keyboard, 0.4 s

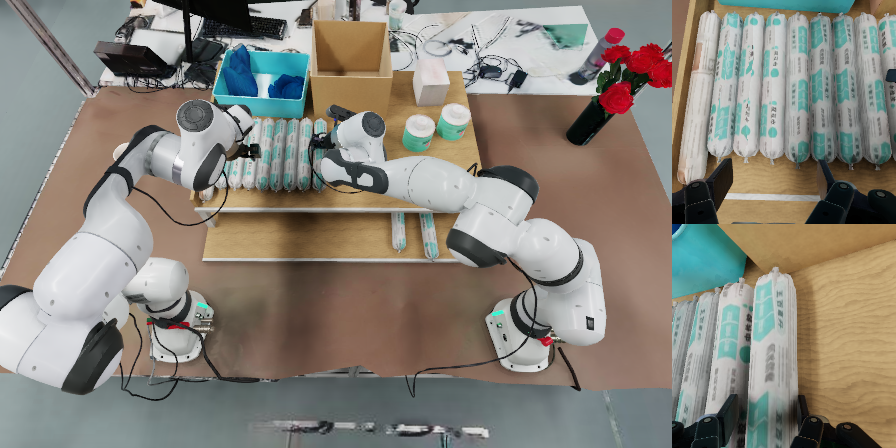R -57 1024 808, -42 81 41, 88 47 -1, 52. L -277 866 655, 0 91 40, 100 1 0, 71. Camera 1223, -1 89 45, 100 1 0

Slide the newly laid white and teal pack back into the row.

R> a4 j1 L> x1
